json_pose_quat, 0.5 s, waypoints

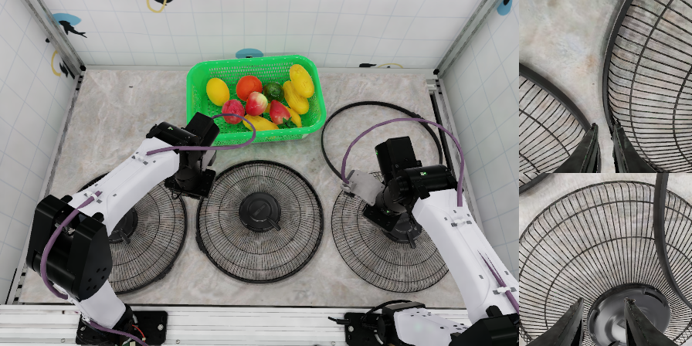R 250 -272 116, 15 -3 -99, 81 -57 14, 28. L 301 149 80, -1 0 -100, -24 -97 0, 11. Camera -1 -5 857, 42 0 -91, 1 -100 0
{"right": {"position": [0.250, -0.272, 0.116], "rotation": [0.049, 0.883, 0.463, 0.060], "gripper": 0.028}, "left": {"position": [0.301, 0.149, 0.080], "rotation": [0.001, -0.993, 0.122, 0.004], "gripper": 0.011}}

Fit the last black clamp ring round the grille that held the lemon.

{"right": {"position": [0.288, -0.345, 0.135], "rotation": [0.069, 0.991, 0.071, 0.086], "gripper": 0.038}, "left": {"position": [0.301, 0.150, 0.080], "rotation": [0.001, -0.993, 0.121, 0.004], "gripper": 0.012}}
